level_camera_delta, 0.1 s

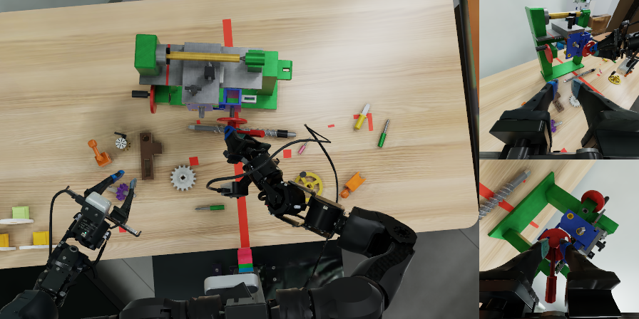R -17 1292 167, -52 45 73, -63 -78 3, 17. L -222 1247 67, 51 27 82, 85 0 -52, 23. Camera 1470, 0 100 8, 100 0 0

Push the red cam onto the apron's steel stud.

R499499505500500500483 L500500500500500500501
